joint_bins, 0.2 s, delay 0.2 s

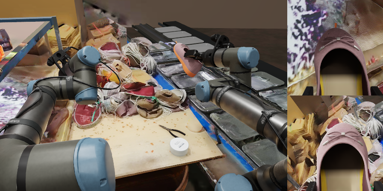R joints -78 -67 -122 -11 101 26, 507 -282 507, 88 36 -33, 18 -86 -47, 69. L joints -88 -70 -116 -43 125 -45, 465 342 433, 53 60 -60, 81 -56 17, 69. Camera -417 72 910, 83 -11 -54, -14 -99 0

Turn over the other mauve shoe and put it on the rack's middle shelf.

128 128 128 128 128 128 87 136 130 129 115 133 125 85
